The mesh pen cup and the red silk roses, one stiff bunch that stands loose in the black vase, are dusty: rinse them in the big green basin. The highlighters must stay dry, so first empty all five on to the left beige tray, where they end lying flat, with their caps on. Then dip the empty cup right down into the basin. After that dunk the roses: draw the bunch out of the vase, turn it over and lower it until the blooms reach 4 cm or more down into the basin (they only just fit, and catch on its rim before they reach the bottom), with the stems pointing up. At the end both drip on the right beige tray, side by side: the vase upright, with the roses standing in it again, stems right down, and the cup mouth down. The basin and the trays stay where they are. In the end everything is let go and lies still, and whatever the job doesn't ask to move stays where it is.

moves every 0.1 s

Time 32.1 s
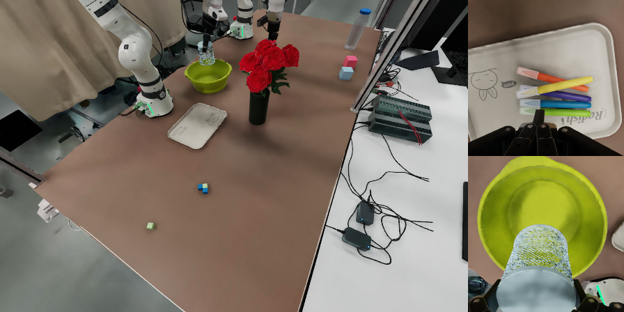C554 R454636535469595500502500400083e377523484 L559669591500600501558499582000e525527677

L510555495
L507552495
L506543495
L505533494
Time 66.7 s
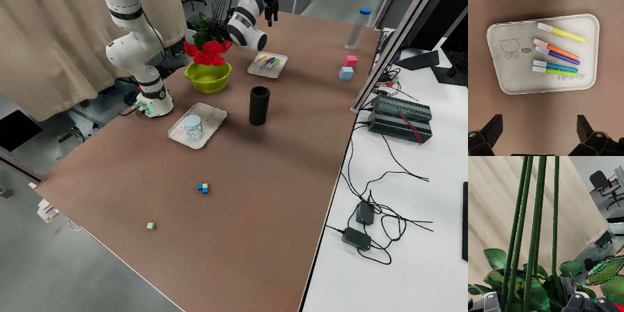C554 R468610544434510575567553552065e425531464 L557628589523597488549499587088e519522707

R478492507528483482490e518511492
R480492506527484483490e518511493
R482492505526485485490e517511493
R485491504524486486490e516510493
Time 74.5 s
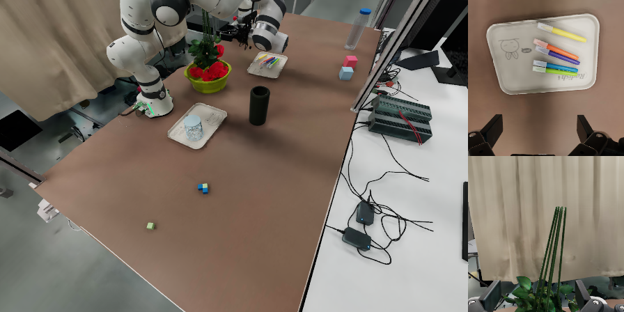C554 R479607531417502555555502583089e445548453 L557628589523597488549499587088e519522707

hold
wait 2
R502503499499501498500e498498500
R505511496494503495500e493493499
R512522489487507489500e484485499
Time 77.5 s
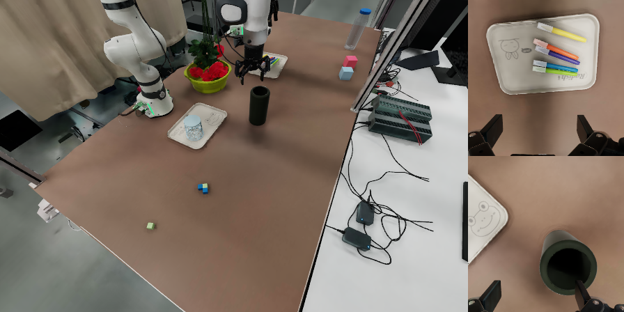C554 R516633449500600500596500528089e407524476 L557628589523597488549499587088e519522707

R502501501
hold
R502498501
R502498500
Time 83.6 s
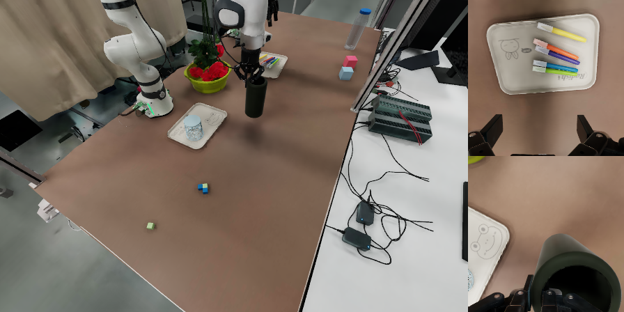C554 R511637451496600502600504496016e406524478 L557628589523597488549499587088e519522707

R469496503493536503490e481499538
R468496502492539502490e479500539
R467496502492541502490e477502541
R465495501491543501490e476503542
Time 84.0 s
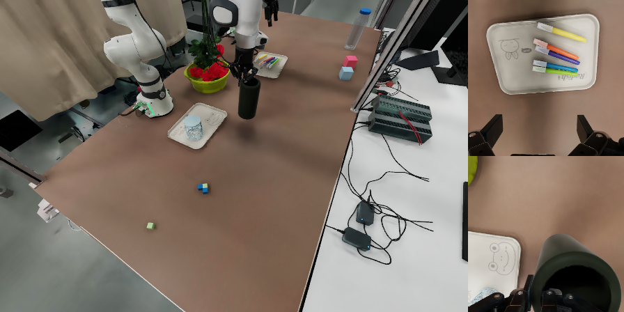C554 R504637453493600501592507461016e403524486 L557628589523597488549499587088e519522707

R464495501491544501490e474504543
R464494501491546501490e473506544
R463494501491547500490e472508544
R463494501491548500490e471509544
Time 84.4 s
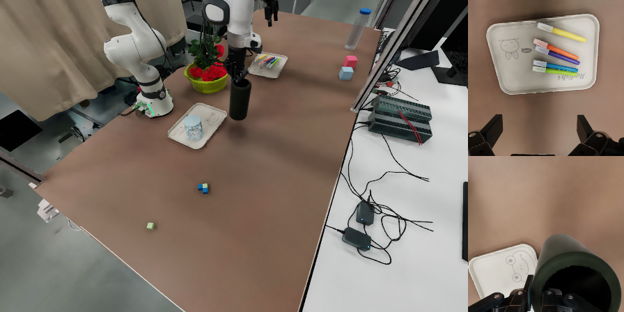C554 R496637455491600501567507426016e398525495 L557628589523597488549499587088e519522707

R463494500491549499490e470511543
R464494500491549499490e469513543
R464494500491549499490e468514542
R465494500491549498490e468516541
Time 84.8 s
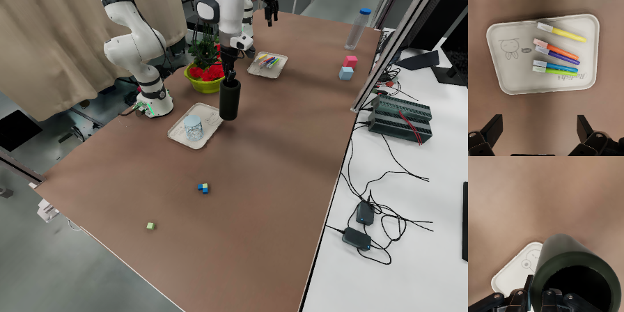C554 R488637456491600501527503404016e392527504 L557628589523597488549499587088e519522707

R466494500491549498490e467517539
R467494500492548498490e467518538
R468494500493547497490e468519536
R469495500494545497490e468520534
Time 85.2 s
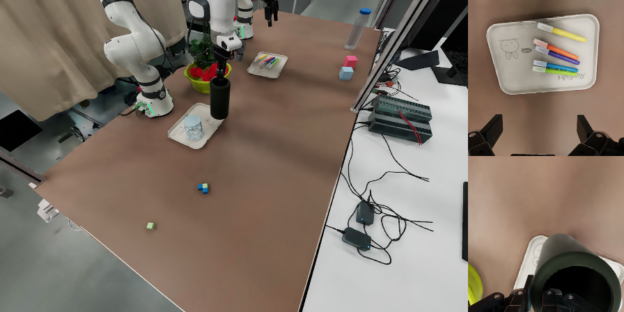C554 R482637457492600501487500401016e387530511 L557628589523597488549499587088e519522707

R471495500494544497490e469520531
R472496500495542497490e470521529
R474496500495539497490e471521527
R476496500496537497490e472520524
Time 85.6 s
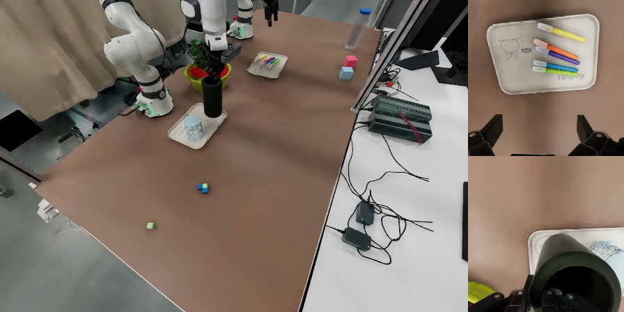C554 R476636458496600501447499415016e380535519 L557628589523597488549499587088e519522707

R477496500496534497490e473519522
R479497500497532497490e475518519
R481497500498528498490e477517517
R483497499498525498490e480515514
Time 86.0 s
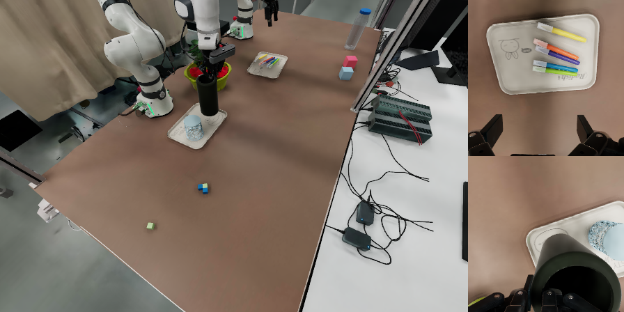C554 R472636459499600501426500433016e376539523 L557628589523597488549499587088e519522707

R485497499498521499490e483513512
R487498499498517499490e484511509
R488498499499513499490e486509506
R490498499499510500490e488506504
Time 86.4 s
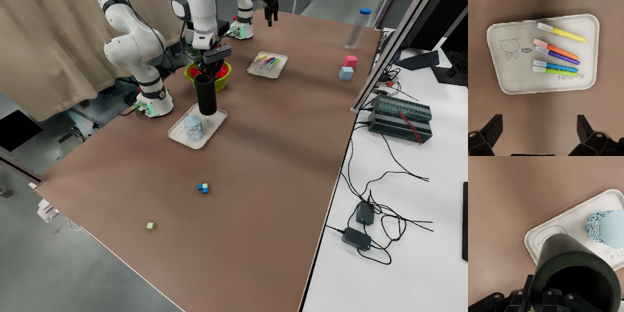C554 R471636459500600501418501443016e374541526 L557628589523597488549499587088e519522707

R491498498499507500490
R492498498499506500490
R492498498499505500490
R492498498499505500490
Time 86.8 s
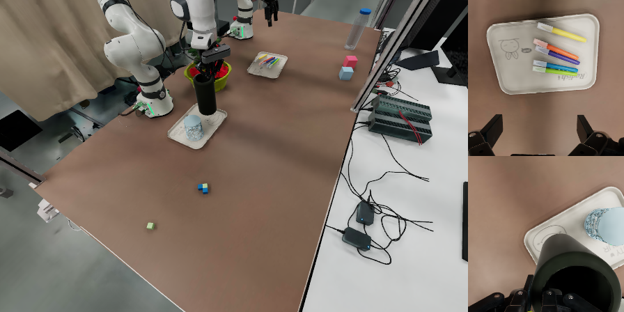C554 R470636459501600501416502446016e373542526 L557628589523597488549499587088e519522707

R493499499499504501490
R494499499
R496499498
R497499497
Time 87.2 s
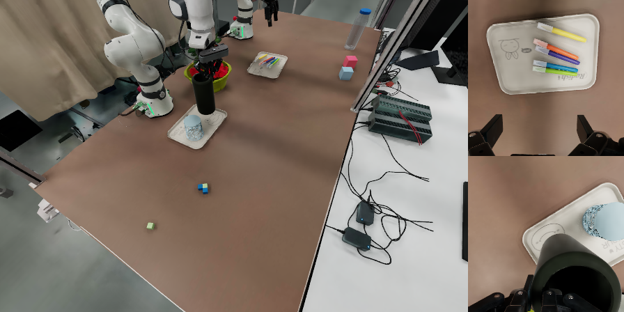C554 R469635460501600501414501449016e371542527 L557628589523597488549499587088e519522707

R499500497
hold
hold
hold
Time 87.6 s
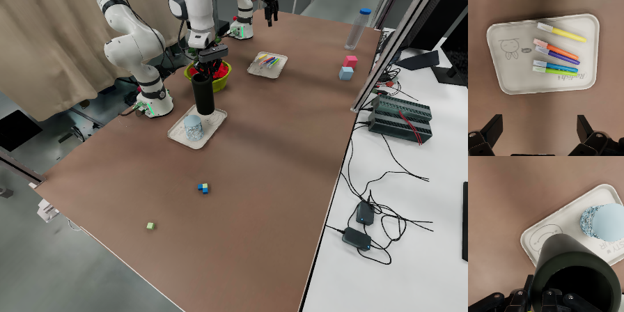C554 R468635459500600500414500449016e371542526 L557628589523597488549499587088e519522707

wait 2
R503515499
R504530497
R505540496
R507541496
R507536497
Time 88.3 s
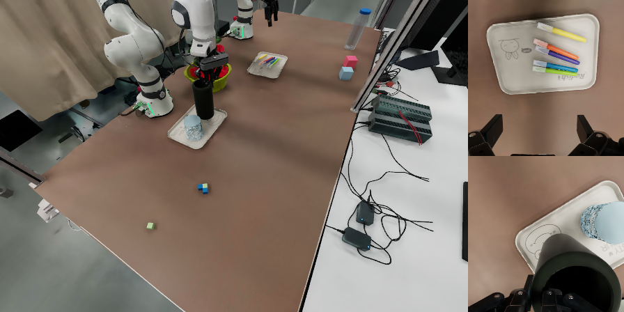C554 R467644459498600500414498448016e374540524 L557628589523597488549499587088e519522707

R508527498
R508521498
R508514497500500497490
R507509497500500497490
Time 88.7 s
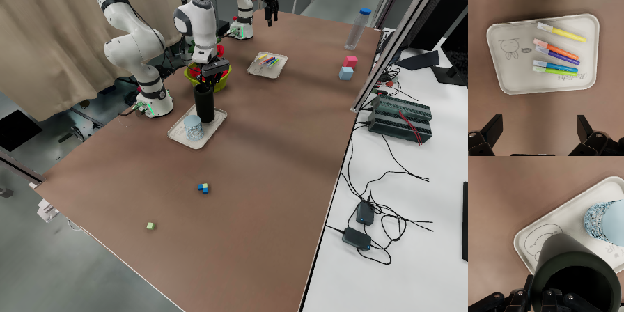C554 R468649459498600501414498448016e377537521 L557628589523597488549499587088e519522707

R506506497500500497490
R506505497499500497490
R506504496499500497525
R506504496499500497525
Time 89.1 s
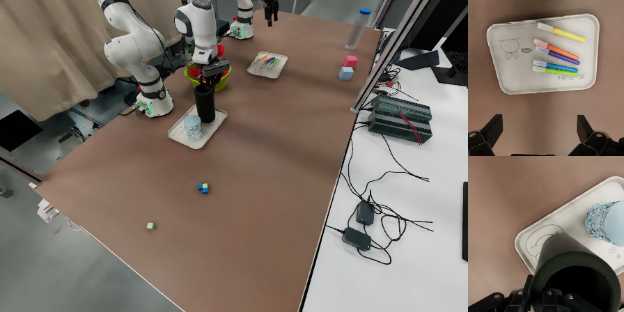C554 R469650459499600500414499449020e377537521 L557628589523597488549499587088e519522707

R504504497499499498525
R502504498500499499516
R499504499500499500506
R498504500e502502504
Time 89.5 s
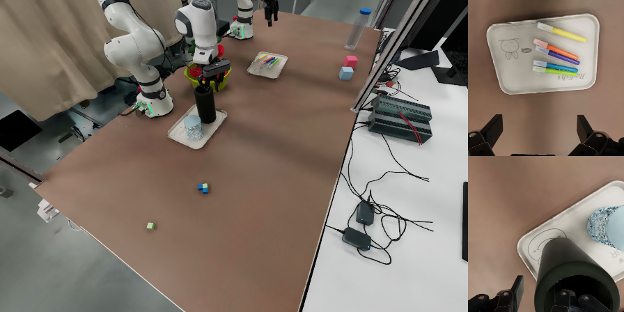C554 R470650458501600500414500449041e378537522 L557628589523597488549499587088e519522707

R497503501
R497502501
R497501500
R498500500
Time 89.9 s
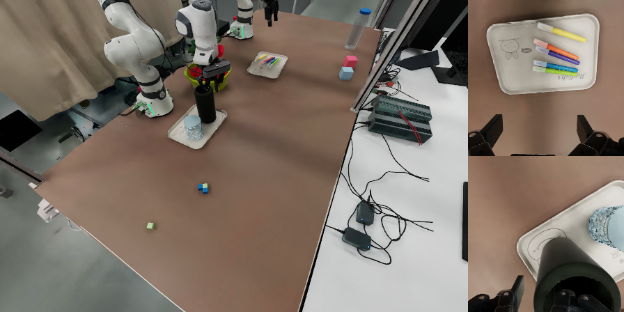C554 R470651458500600500414500448040e378538522 L557628589523597488549499587088e519522707

R498500500
hold
R499479501500500500505
R499459501500500500506
R499440501501500500540
R499429501500499500540
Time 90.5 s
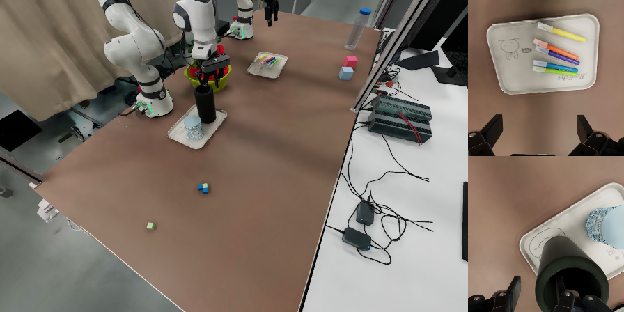C554 R470642458501600501414501449053e376540525 L557628589523597488549499587088e519522707

R498445502500499501540
R497466502499499501531
R495484502500499502522
R494493502500500503512
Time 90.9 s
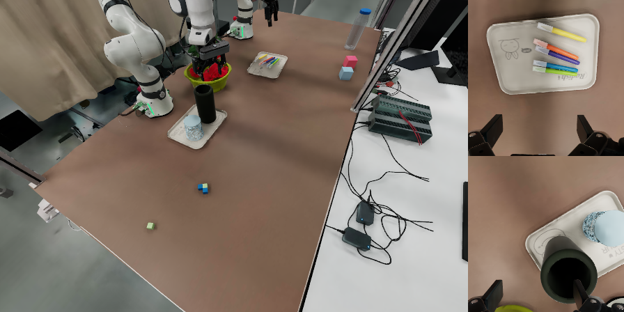C554 R471632458503600500414502448088e373543528 L557628589523597488549499587088e519522707

R494495502501500503500
R495495502501500503500
R497495502
R500496502
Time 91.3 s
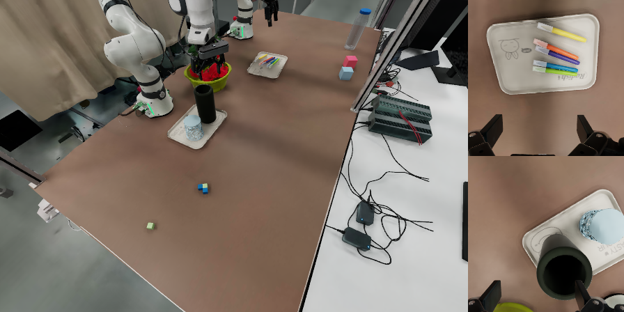C554 R469631457501600500415501448089e372543528 L557628589523597488549499587088e519522707

R501498503
R501500502
R501501502
R501501501
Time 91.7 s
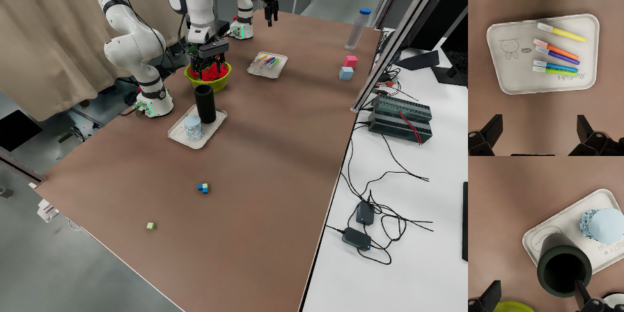C554 R469630458501600500415501448089e372543528 L557628589523597488549499587088e519522707

hold
hold
hold
hold
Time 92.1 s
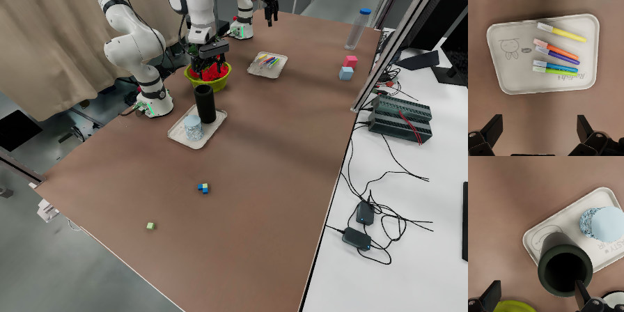C554 R469631458500600501414501448089e372542527 L557628589523597488549499587088e519522707

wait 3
R501500500499499500500e500500500
R501501502500497500500e501499498
R502502506502494501500e502496495
R504503511504489502500e504492492
R505503516506484503500e506488487
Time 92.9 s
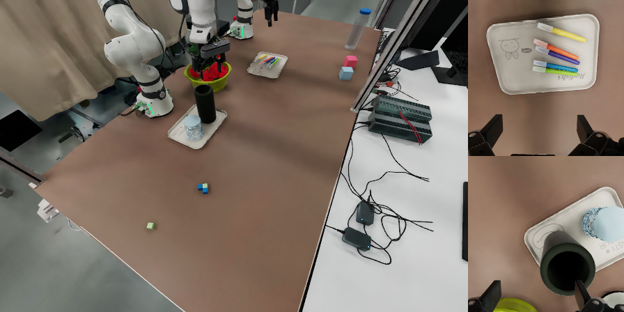C554 R470631460500600502417501445089e372541526 L557628589523597488549499587088e519522707

R506504521508480504500e509485483
R507504525510476504500e511482479
R507505529512472504500e514479475
R508505532514469504500e517478471
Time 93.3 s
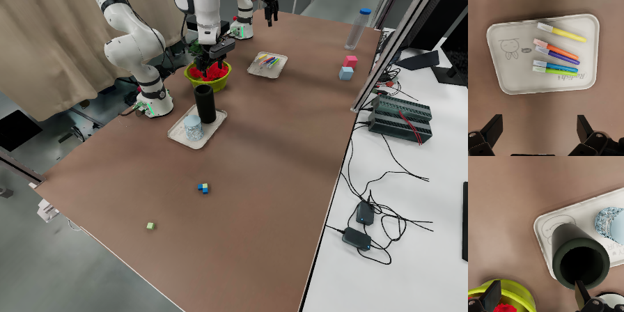C554 R471632467495599510430503428089e374537520 L557628589523597488549499587088e519522707

R508504535516466504500e520476467
R508503538518463504500e523475463
R508502541520461503500e526475460
R508501542522459502500e529476457
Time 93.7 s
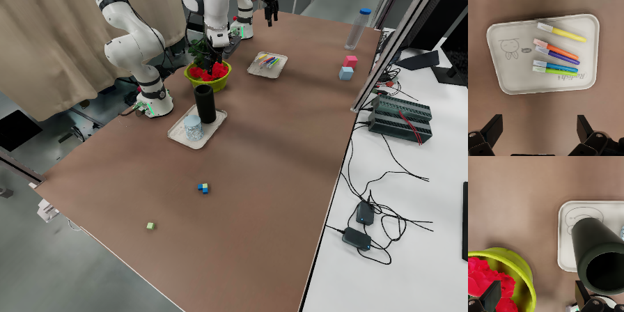C554 R473632478486597522458514410089e378531511 L557628589523597488549499587088e519522707

R508500544524457501500e532477455
R507498545526456500500e535479452
R507497545528455499500e538482451
R506496545530455498500e541485449
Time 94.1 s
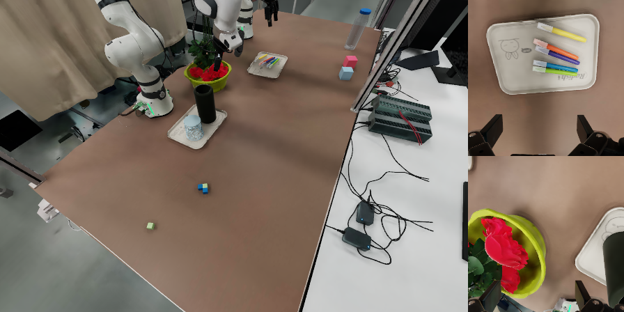C554 R474632491473590535497536407089e386526500 L557628589523597488549499587088e519522707

R506494545533455497500e544488449
R505493544535456496500e547492448
R505492544537457494500e549496448
R505491543538458493500e550500449
